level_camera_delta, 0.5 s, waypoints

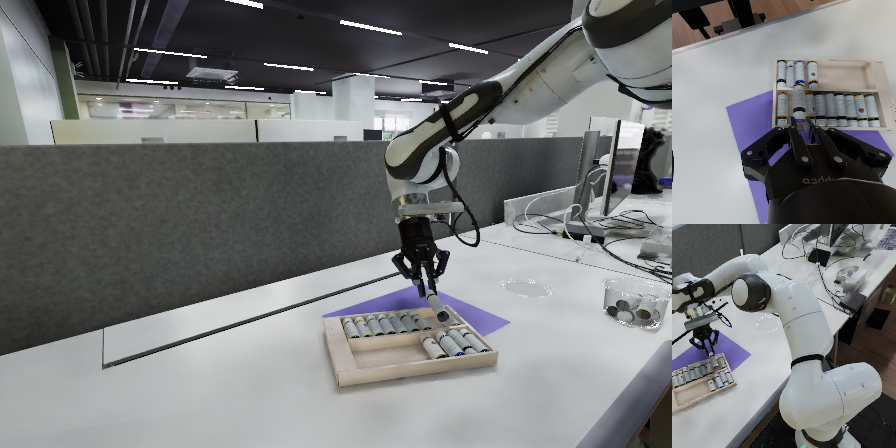R 192 312 672, 8 83 -55, -99 -1 -16, 21. Camera 383, -1 23 97, 100 3 0

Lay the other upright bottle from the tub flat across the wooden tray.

R498517502497497498479
